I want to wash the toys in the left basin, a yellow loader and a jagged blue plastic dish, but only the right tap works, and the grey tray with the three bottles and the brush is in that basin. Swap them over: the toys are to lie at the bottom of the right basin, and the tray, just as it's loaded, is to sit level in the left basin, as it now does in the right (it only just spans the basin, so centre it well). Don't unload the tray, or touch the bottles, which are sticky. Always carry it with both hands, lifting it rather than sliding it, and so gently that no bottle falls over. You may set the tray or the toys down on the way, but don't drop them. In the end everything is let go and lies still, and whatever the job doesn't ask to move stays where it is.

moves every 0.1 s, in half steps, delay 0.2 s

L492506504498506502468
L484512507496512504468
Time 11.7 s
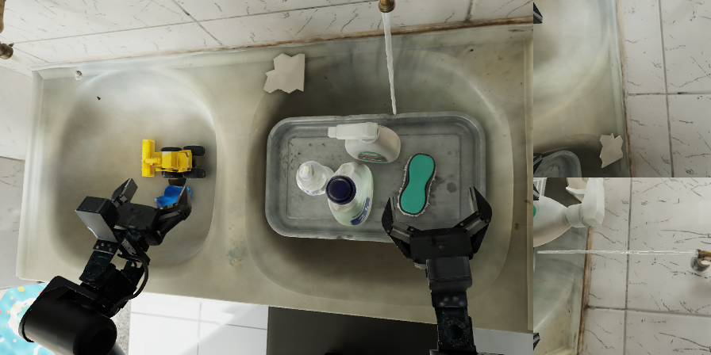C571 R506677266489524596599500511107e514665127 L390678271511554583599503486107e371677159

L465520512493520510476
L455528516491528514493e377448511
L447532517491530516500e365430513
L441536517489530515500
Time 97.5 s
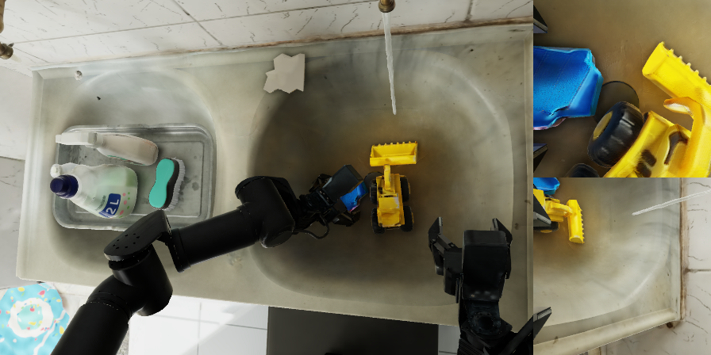C571 R521697250502571571600500496075e579608174 L462769265530593523561500421096e388665224

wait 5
L496490498
L494480496
L489454489
L483432485
L477408485
L473396481
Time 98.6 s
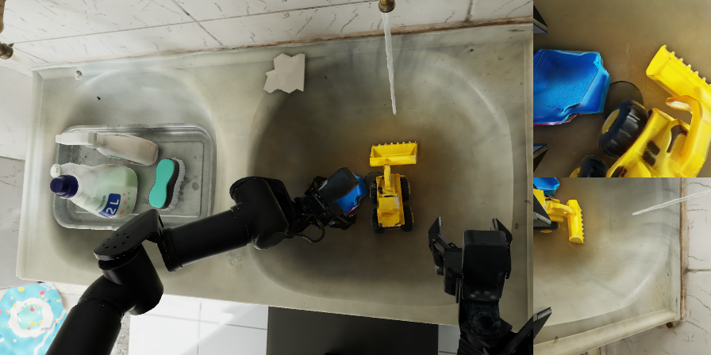C571 R521697250502571571600500496075e579608174 L459764263529593523561500421096e383665224

L473390482
L471390482
L471390482e449492485
L471390484e457494482
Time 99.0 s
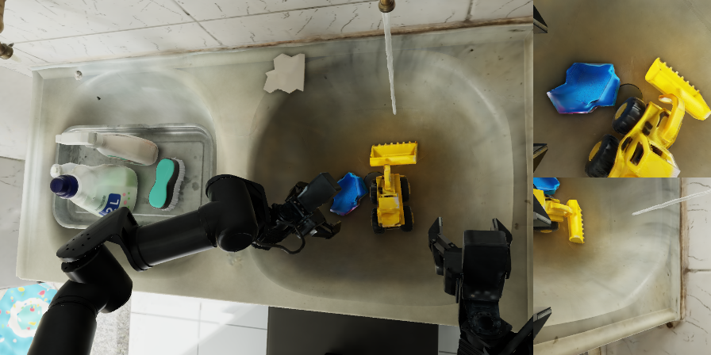C571 R521697250502571571600500496075e579608174 L453744258529593522561500421096e369661224

L473392481
L471392482
L473404484
L476416491
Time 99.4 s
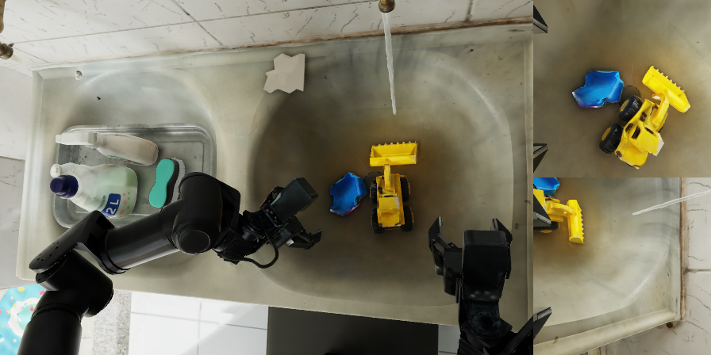C571 R521697250502571571600500496075e579608174 L446723254530593522561499421096e360659221

L484444495
L490464499
L496482498
L500490502e496488508
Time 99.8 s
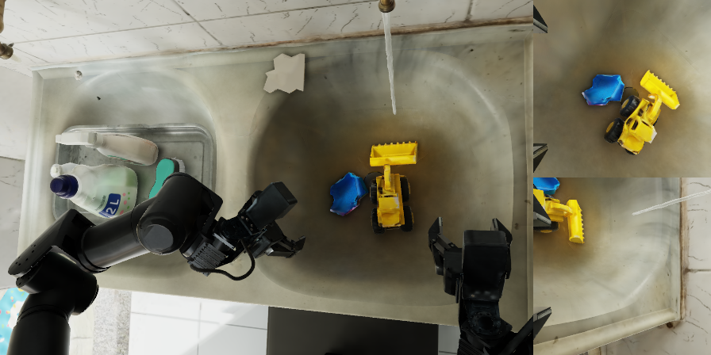C571 R521697250502571571600500496075e579608174 L442709251530593522561499421096e354655222

L500496502e498490508
hold
hold
hold
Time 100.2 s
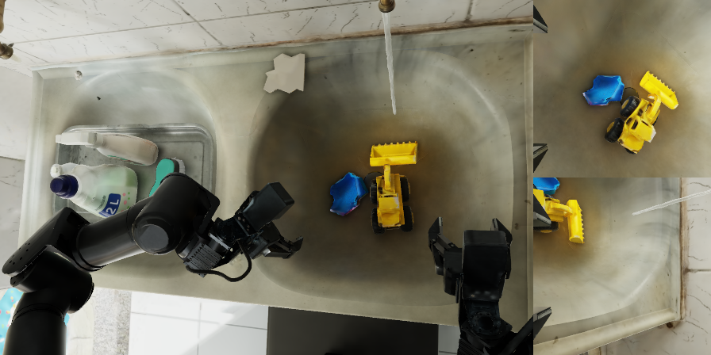C571 R521697250502571571600500496075e579608174 L441708251530593523561499421096e353654223

hold
hold
hold
hold
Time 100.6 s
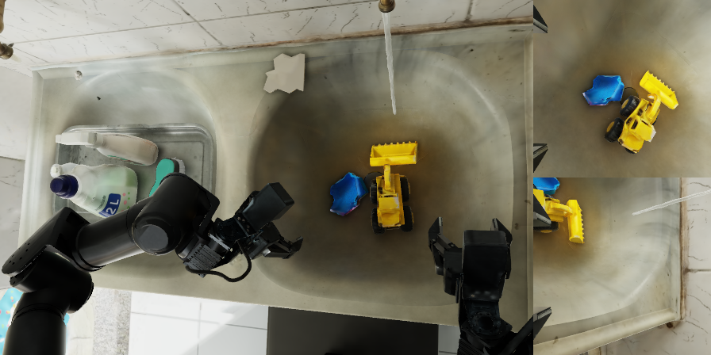C571 R521697250502571571600500496075e579608174 L442708251530593523561500421096e353653223

hold
hold
hold
hold
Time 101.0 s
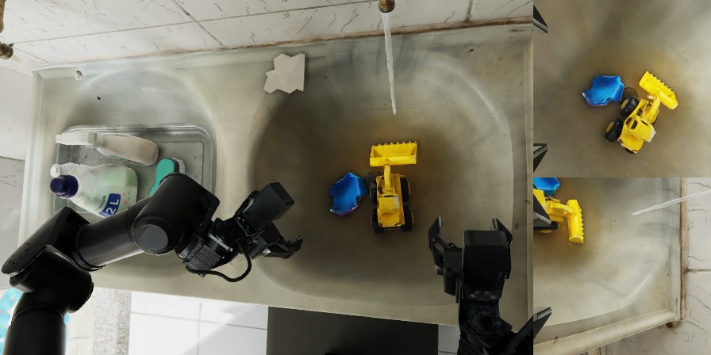C571 R521697250502571571600500496075e579608174 L442707251530593523561500421096e353653223

hold
hold
hold
hold
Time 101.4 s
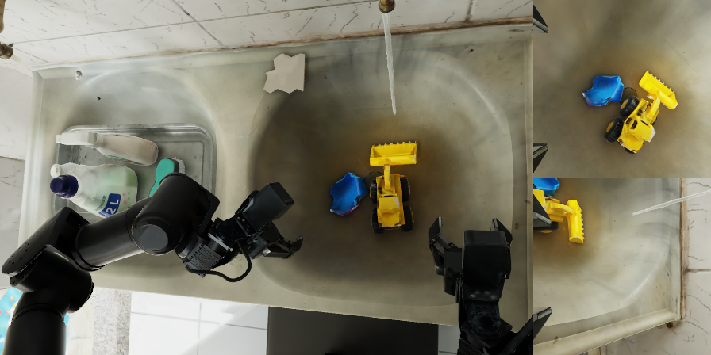C571 R521697250502571571600500496075e579608174 L442707251530593523561500421096e353653223

done
